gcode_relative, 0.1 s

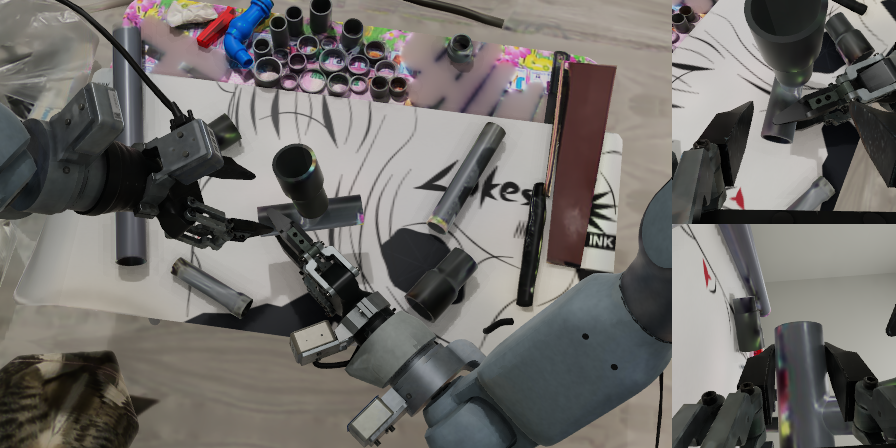R 517 27 79, 87 49 1, 0 -2 100, 33. L 513 43 160, -2 -70 -71, -99 -10 13, 62. Camera 171 41 1043, 32 -7 -94, -22 -97 0

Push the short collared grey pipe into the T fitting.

T1 G91 G1 X0.4 Y0.5 Z1.4 A0.0 B0.0 C0.1 S0.0
T2 G91 G1 X0.0 Y4.0 Z-4.3 A0.4 B-0.2 C-0.9 S60.2
